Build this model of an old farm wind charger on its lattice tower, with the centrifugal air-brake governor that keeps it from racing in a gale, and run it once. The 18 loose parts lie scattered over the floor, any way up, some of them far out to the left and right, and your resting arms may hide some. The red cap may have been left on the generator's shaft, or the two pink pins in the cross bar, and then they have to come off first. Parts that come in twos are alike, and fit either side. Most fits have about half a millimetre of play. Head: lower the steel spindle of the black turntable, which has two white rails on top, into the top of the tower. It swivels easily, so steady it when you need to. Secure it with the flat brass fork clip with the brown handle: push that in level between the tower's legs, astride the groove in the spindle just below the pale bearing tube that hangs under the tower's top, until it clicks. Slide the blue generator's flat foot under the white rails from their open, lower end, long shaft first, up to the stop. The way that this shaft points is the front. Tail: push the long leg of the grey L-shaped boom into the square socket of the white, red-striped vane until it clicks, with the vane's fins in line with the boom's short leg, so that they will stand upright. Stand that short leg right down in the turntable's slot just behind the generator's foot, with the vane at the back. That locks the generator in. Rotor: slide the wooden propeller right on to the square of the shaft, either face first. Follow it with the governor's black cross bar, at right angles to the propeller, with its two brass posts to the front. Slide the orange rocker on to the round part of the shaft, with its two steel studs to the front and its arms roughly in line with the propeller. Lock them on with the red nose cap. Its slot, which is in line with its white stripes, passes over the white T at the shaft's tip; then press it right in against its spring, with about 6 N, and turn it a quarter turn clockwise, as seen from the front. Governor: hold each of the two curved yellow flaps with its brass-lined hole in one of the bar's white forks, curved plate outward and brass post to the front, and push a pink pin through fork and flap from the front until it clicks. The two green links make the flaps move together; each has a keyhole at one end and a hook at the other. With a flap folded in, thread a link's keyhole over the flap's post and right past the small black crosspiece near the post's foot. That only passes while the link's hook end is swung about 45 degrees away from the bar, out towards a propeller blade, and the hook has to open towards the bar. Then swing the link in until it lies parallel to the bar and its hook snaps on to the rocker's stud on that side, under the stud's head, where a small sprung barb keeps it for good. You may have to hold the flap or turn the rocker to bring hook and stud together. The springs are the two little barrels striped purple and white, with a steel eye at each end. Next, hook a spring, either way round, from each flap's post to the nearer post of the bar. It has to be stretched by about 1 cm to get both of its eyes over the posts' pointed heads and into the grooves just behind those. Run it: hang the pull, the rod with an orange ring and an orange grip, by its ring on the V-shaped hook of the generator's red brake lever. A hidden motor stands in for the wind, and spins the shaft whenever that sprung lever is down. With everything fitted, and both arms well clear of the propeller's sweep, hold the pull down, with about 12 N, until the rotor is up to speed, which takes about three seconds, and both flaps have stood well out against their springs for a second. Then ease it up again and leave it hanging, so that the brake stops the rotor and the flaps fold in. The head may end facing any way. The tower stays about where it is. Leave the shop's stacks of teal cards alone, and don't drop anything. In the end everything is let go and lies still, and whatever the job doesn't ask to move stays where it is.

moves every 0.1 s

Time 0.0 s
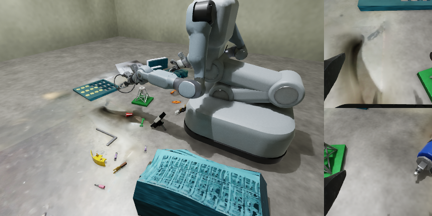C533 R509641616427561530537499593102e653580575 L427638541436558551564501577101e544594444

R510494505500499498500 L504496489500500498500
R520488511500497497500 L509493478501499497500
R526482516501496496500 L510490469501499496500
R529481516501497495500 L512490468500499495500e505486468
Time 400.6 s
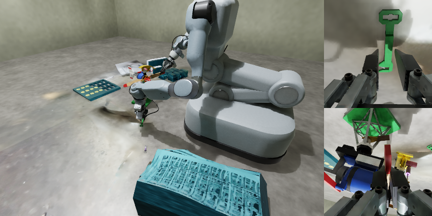C533 R498627581440576477553517417005e609534647 L467688500501596527400499507020e537588431

L498507503
L498504503
L498503502
L498504502
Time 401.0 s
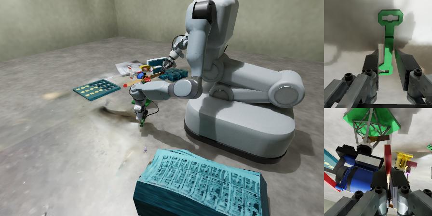C533 R498627581440576477553517417005e609534647 L467690501501596527400499507020e537588432

L499504502
L499502502
L497501502499500501479
L498500502499500501479
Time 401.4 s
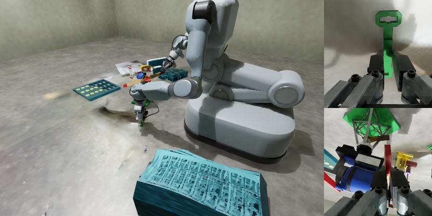C533 R498627581440576477553517417005e609534647 L467691501500597526400498507011e537589433

L499500502500500500489
L499500501500500500492
L499500501500500500492
L499500501500500500492
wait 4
L500487501
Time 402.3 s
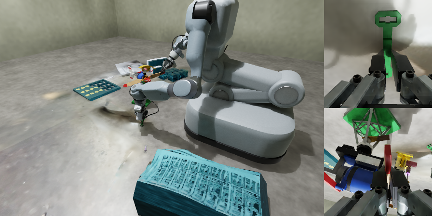C533 R498627581440576477553517417005e609534647 L467691502501597526400499507009e537588432

L501475501500500501492
L502466507502506507492
L506465513503511512491
L509467517503513514492
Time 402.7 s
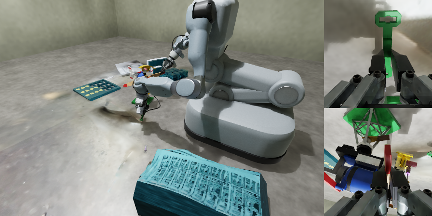C533 R498627581440576477553517417005e609534647 L468678505492596528402487516009e540586427

L511469517503513513491
L511470517503513513492
L510469517503513514492e517490486
L511469518503513514491e517490486
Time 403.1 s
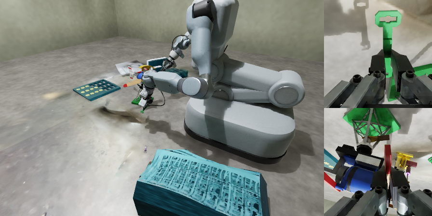C533 R498627581440576477553517417005e609534647 L471666512479591535411467532009e546581420

L511470518503513513491
L511470517503513513491
L511470517503513513491
L512471517502513513491
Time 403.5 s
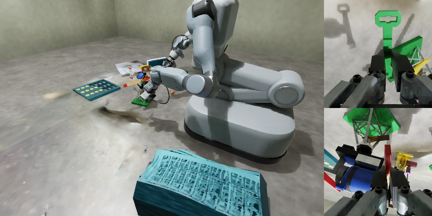C533 R498627581440576477553517417005e609534647 L474654519468585543426450545009e549576414

L512471517502513513491
L513472518503513513491
L512473518503513513491e506488488
L513476517503513513491
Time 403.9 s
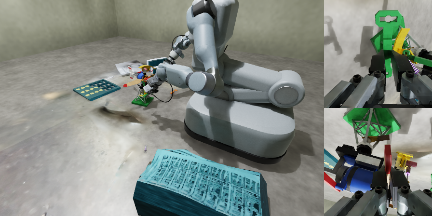C533 R498627581440576477553517417005e609534647 L477643526461576552448435555009e550571409

L512477517503513513491
L513479516502513512491
L512480517502513513491
L512481517503513513491
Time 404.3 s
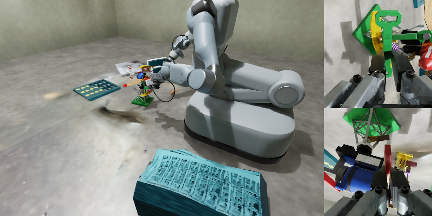C533 R498627581440576477553517417005e609534647 L480634533457565563472424559009e549567405

L513483516503513512491
L512484516502513513491
L512484516502513513491
L512485516502513512491
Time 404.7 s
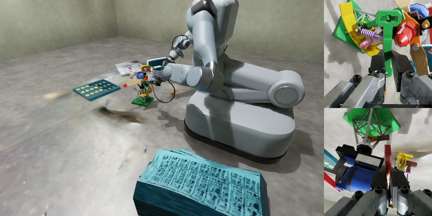C533 R498627580440576477553517417005e609534647 L484627540458554573499419559009e546564402

L510485516502513513491
L509485517503512513491e494498499
L509486516502512513491e494499500
L509485516502512513491
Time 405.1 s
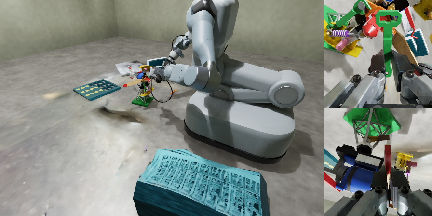C533 R498627580440576477553517417005e609534647 L488620546462543582525419554009e543563402

L509484516502513513491
L509486517502513513491
L508486518502513513491
L502493514501508508491
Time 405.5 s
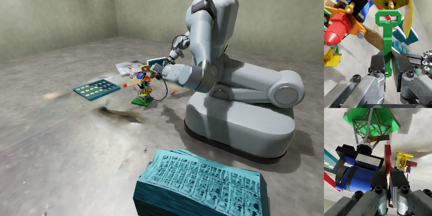C533 R498627580440576477553517417005e609534647 L491614553470534589548424545009e538564403

L497499510501502503491
L496501508
L498501507
L497501507500501500491
